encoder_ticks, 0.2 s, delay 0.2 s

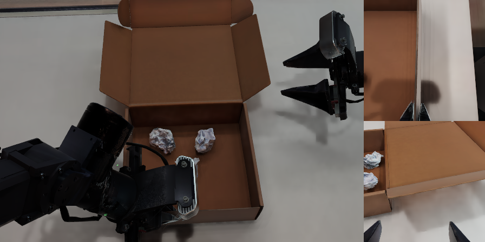R joints -4 124 90 -33 -65 -66, 470 -180 89, 21 89 -40, 97 -24 -2, 61. L joints -33 97 57 -25 30 51, 258 31 45, -1 -62 -79, -100 1 1, 2. Camera 76 24 600, 53 -3 -85, -5 -100 0
2004,3461,3072,1675,1312,1303,61,1671,3149,2693,1760,2391,2627,2

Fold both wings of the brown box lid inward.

2004,3461,3072,1675,1312,1303,16,1716,3080,2667,1741,2439,2635,44
